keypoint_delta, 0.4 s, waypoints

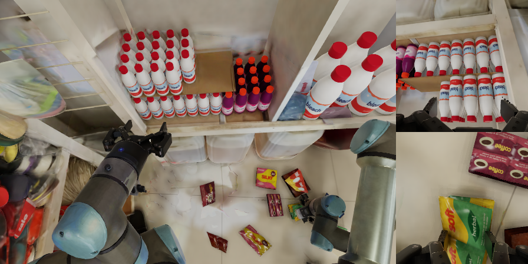R 438 1206 50, 0 100 0, -30 0 95, 53. L -167 523 233, 11 54 84, -99 1 13, 88. Camera 1253, -6 93 37, 100 7 0

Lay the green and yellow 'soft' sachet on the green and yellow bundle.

R500505501507501478493500521
